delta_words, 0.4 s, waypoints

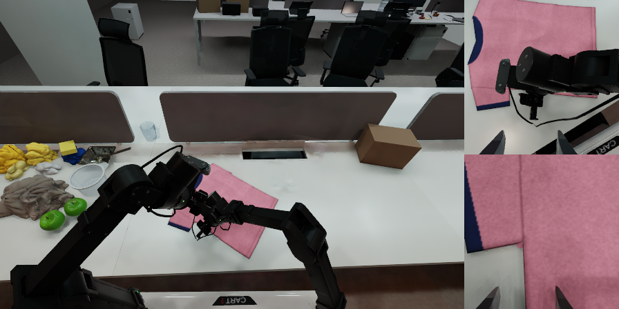R -95 825 409, -49 84 24, 55 8 83, 39. L -89 503 323, 26 83 50, 89 0 -46, 37. Camera 856, 2 71 70, 100 -3 0

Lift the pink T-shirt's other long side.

R right 2 down 7 near 5 tipaway 0 close 2 L right 1 down 1 tipaway 0 open 1
